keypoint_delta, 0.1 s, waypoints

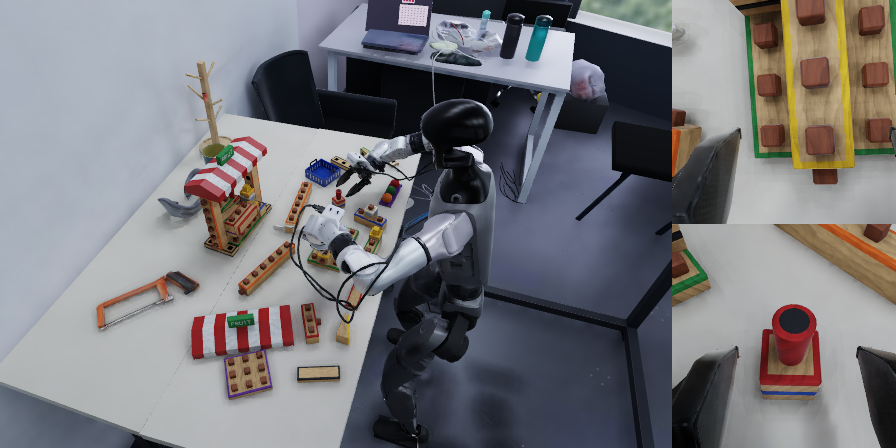R 25 914 1095, -74 50 -45, -52 0 85, 49. L -27 896 846, 7 86 51, 89 18 -42, 62. Camera 972, 0 70 72, 100 0 0

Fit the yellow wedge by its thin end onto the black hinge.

R499499500504501496499502503 L565494405387517518421406543
